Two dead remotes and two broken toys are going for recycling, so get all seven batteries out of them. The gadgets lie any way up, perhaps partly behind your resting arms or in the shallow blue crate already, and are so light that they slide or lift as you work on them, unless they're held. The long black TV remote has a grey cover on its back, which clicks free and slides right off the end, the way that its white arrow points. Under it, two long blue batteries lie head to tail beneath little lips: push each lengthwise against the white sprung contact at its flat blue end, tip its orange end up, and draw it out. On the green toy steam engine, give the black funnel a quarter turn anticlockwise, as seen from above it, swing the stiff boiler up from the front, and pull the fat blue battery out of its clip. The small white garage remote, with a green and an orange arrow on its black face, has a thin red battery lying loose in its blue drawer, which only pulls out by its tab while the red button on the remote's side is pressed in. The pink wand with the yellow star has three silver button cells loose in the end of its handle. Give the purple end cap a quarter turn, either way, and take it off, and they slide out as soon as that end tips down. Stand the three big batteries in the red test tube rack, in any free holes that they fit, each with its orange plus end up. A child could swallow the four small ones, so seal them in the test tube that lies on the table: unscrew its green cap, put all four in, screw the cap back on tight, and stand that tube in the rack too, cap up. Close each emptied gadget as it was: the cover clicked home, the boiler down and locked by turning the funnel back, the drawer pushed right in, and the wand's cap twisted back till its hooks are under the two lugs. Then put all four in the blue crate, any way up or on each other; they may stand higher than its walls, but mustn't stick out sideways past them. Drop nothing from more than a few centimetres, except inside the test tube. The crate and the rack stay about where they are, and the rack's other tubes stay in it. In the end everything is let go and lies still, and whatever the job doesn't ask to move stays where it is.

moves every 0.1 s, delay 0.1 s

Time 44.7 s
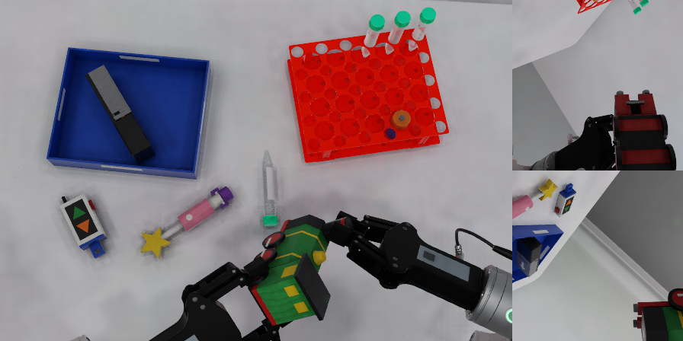C574 R521656281411507546463429440016e605601260 L507649265584500554453450573048e416619257

R502497499501501497490
R502497499502502497490
R501498499501501498514
R501499499500500500514
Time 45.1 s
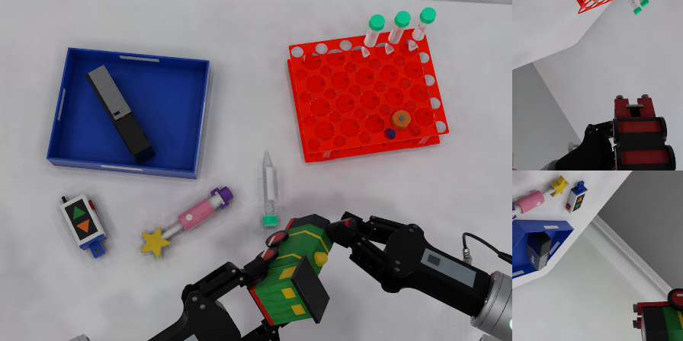C574 R521655280412510547460432439017e605598259 L507649265584501554453450573048e416619257

R500500499500500500512
L501497500
R501502500 L501497500
R501502500 L500498500
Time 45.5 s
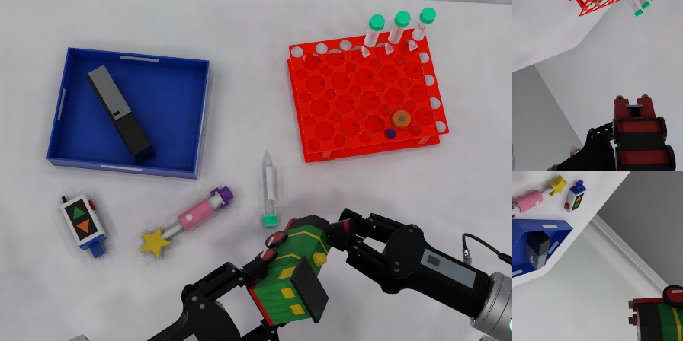C574 R521655280412509547460432439029e605598259 L507649265584501554453450573048e416619257

hold
hold
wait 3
R505499498
R509499495
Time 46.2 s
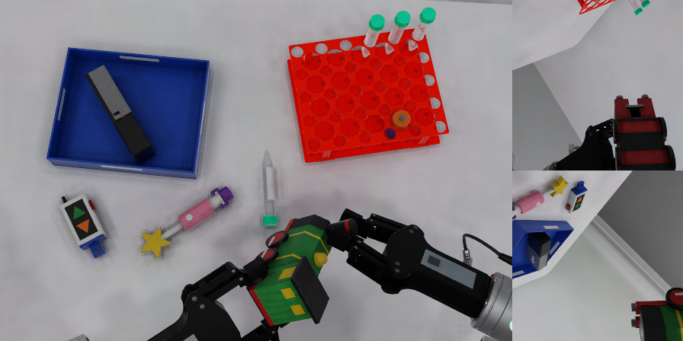C574 R521655280412510547460432439029e606598259 L507649265584501554453450573048e416619257

R520497490
R529496485
R521498491 L498503504494499498490
R507499498 L496507508487497495490
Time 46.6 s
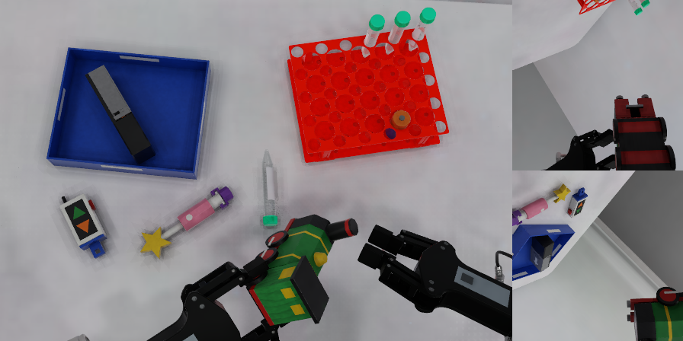C574 R530654275412510547459432439029e609597256 L506649265584501555452454575048e416618258

R500498500 L492515517474493488490
L489521524463490482490
L486525529460487480490
L485527531458485478490
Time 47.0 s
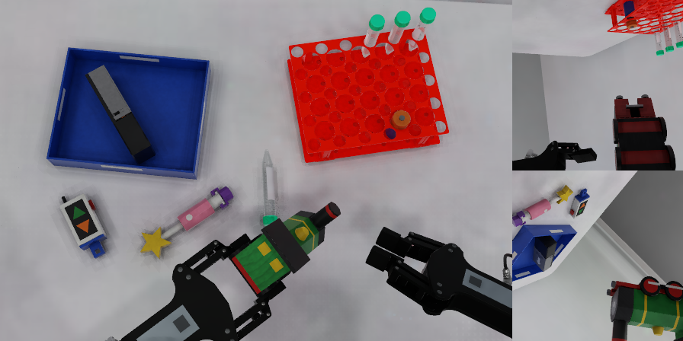C574 R530654275412510547459432439029e610597255 L502657274577511563436507577048e416616258

L484527531458482476490
L484526530460481475490
L484527530461479473490
L484528531463478473490
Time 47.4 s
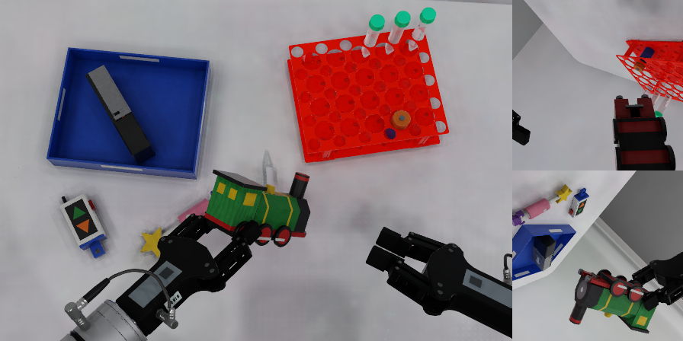C574 R530654275412510547460432439029e610597255 L496668287565525572437571532048e415613259

L483528531465476472490
L482528531466475472490
L482528531467473470490e499496500
L482528531469471470490e500498500
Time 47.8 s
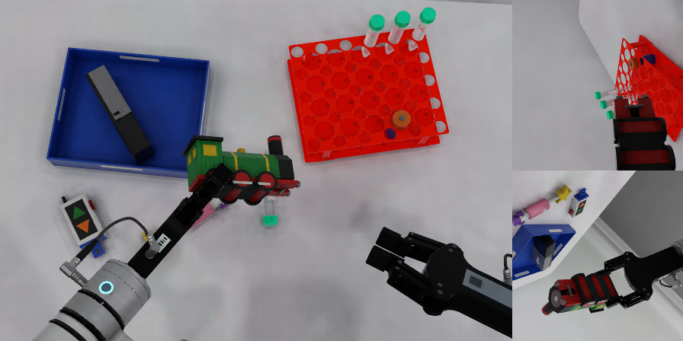C574 R530654275412510547460432439029e610597255 L489679301550538578476592470048e414612258

L484527531472470469490
L484528529473469468490
L482531528475467468490
L483530527476466468490
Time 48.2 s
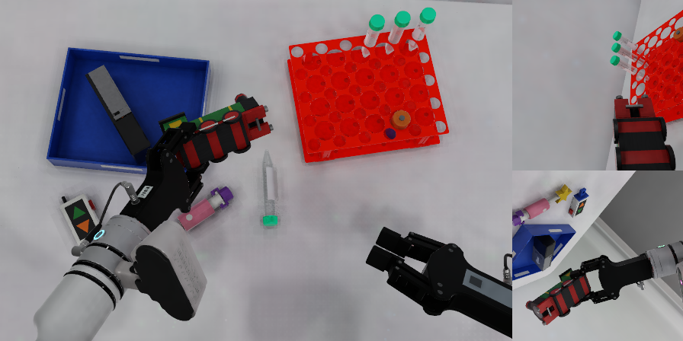C574 R530654275412510547460432439029e610597255 L482688315534548581539571441048e414615257

L485531525479465467490e507519498
L486530525481463467490
L489530521484464468490
L491528519486465470490
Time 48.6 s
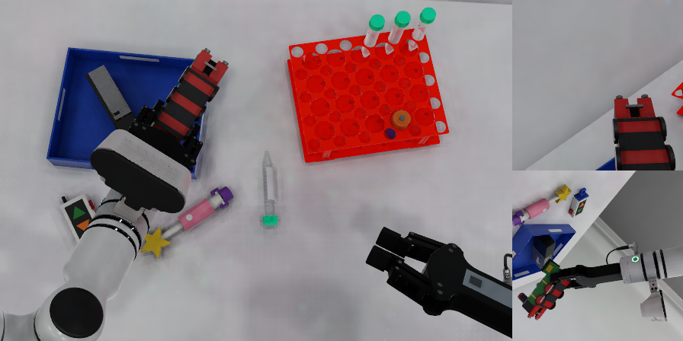C574 R530654275412510547460432439029e610597255 L475699327517557580590524464048e416622255

L494524510490475479490
L499515505495485486490
L502509500497494493490
L502505498e503499502
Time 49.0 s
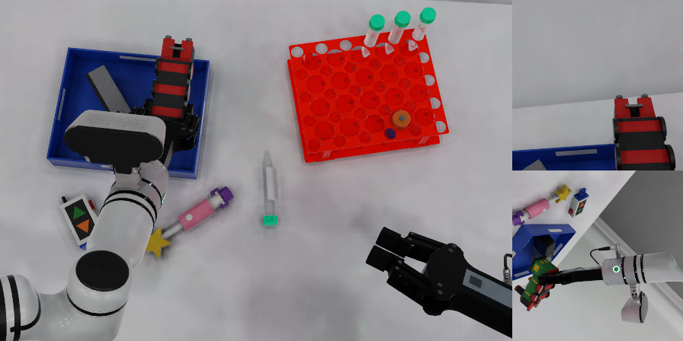C574 R530654275412510547460432439029e610597255 L473705330509562578599500488048e419629254

L503502498
hold
hold
hold
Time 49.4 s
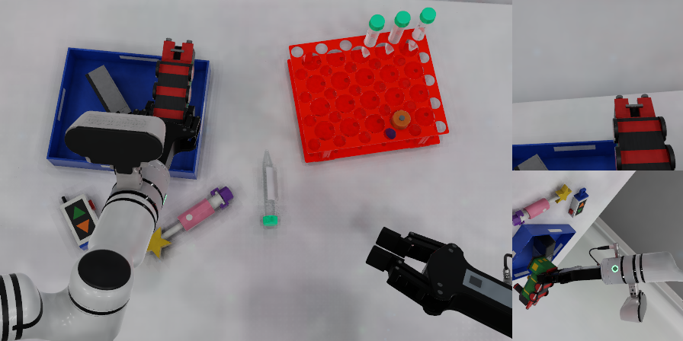C574 R530654275412510547460432439029e610597255 L474706330510562578599500488048e420629254

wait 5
L500504500
L500507500
L501515500500499500490
L502520499
L503517498
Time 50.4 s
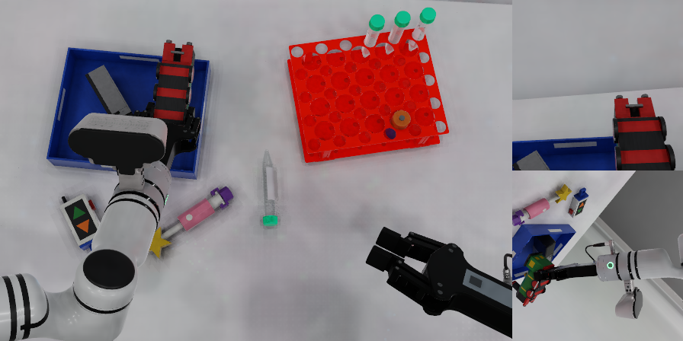C574 R530654275412510547460432439029e610597255 L473710330509562578599500489048e421631253

L503514498
L501512499
L501512498
L501509499
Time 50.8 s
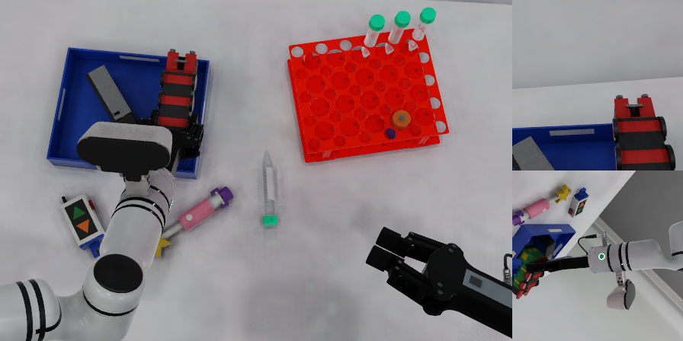C574 R530654275412510547460432439029e610597255 L474715330509562578599500489048e423635252

L501509499
L501507499
L501507499
L501507499
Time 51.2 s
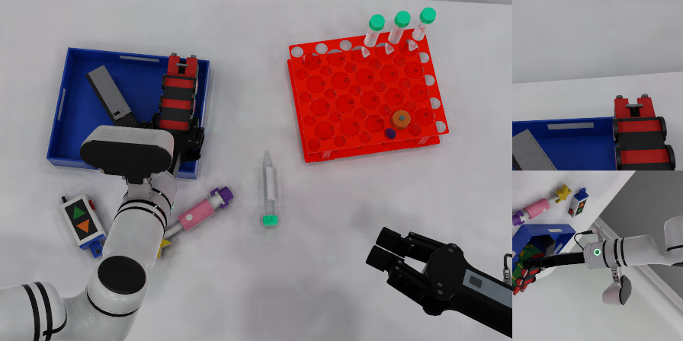C574 R530654275412510547460432439029e610597255 L474718330509562578599500488048e424636251

L500506498
L501503498500499500514
L501501499500499500510e503499503
L500501500500500500508
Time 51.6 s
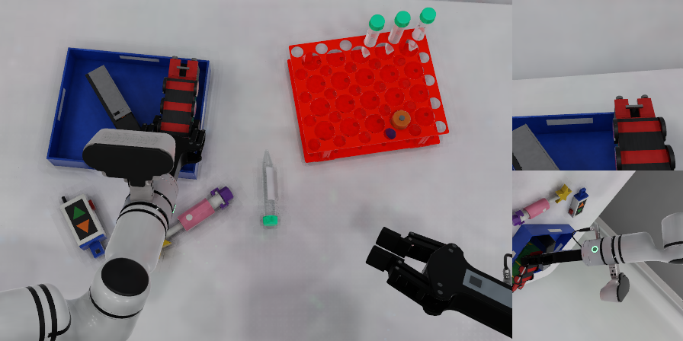C574 R530654275412510547460432439029e610597255 L474719330508562578599500489056e425637251

hold
hold
hold
hold
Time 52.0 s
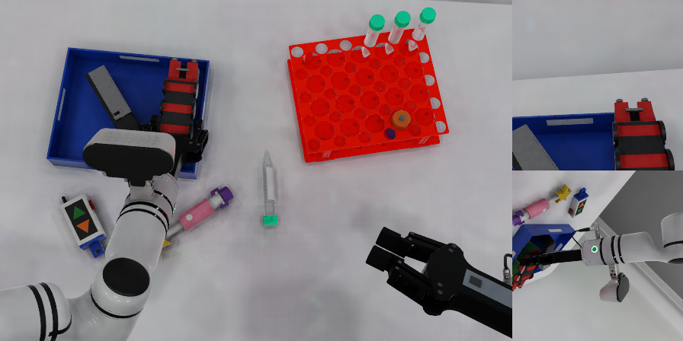C574 R530654275412510547460432439029e610597255 L474720330508562578599500489056e425636252

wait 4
L501496500
L501492500
L499482497
L498474494
L497467491
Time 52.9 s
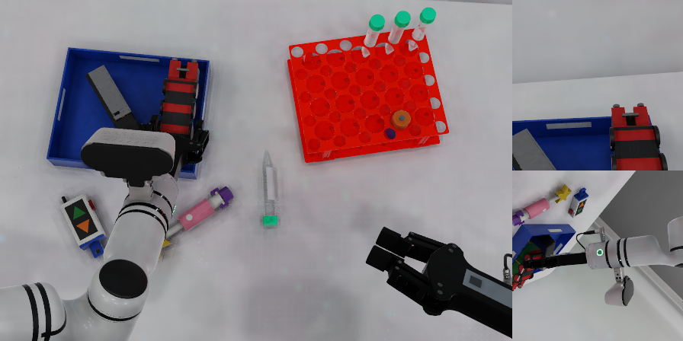C574 R530654275412510547460432439029e610597255 L474713328509562578599500488056e423633253

L496464488
L486471498491484496493
L477480509482468492493
L471498518481467492495
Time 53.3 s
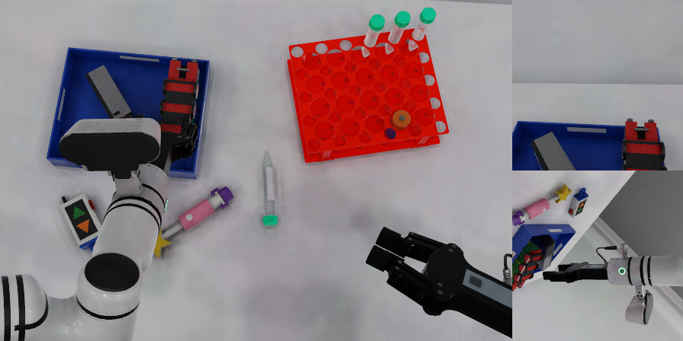C574 R530654275412510547460432439029e610597255 L468702328496572570599494512051e423626257

L465517521482470494500e524483519
L463527517485475497500e525491514
L472526514488481499500
L485523504491489501500
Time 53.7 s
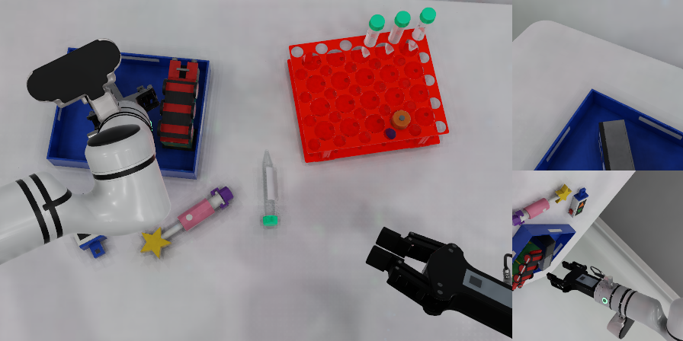C574 R530654275412510547460432439029e610597255 L453711335477585547588497548050e432622264

L496517498495494502500
L504509497
L503504498
hold
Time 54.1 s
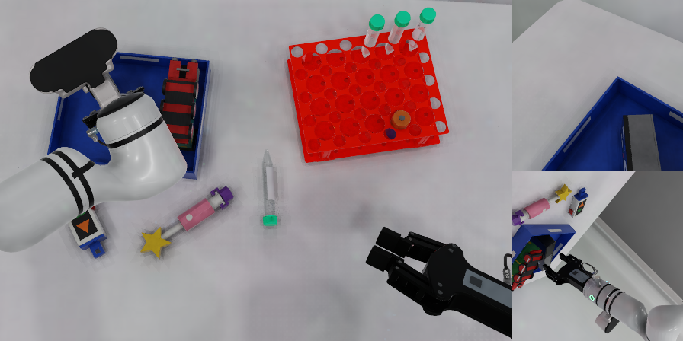C574 R530654275412510547460432439029e610597255 L452715335473586542585501553050e439623265

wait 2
L500503501
L499506503
L498514506500501499500
L498518508
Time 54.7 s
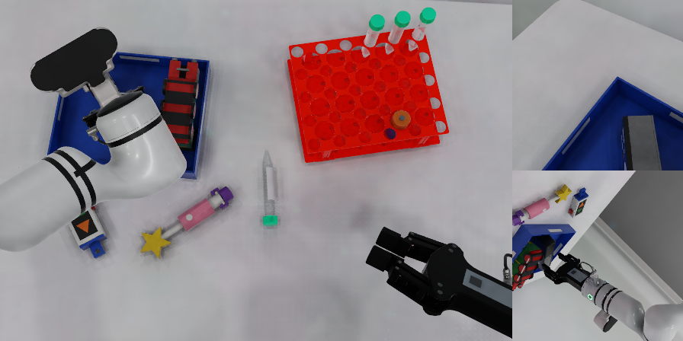C574 R530654275412510547460432439029e610597255 L451718336474586543586500551050e440625265

L497515504
L499513503
L499511504
L500510504
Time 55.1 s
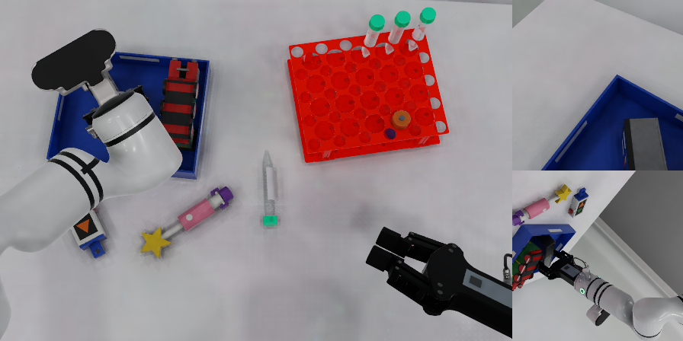C574 R530654275412510547460432439029e610597255 L450723339474587543586501552050e444627264

L501508503
L500507502
L500505502
L500505502
